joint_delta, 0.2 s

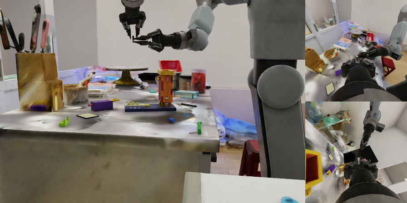R joints -155 -45 76 120 20 -21 52, 519 -14 275, 80 59 -1, 20 -26 95, 9. L joints 132 42 -80 -96 -92 16 34, 520 17 288, 16 -78 -61, -95 -30 13, 20. Camera 256 1110 236, 17 -97 -18, -99 -17 0

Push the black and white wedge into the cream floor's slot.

R500500500500500500500491 L505502499503497496501480
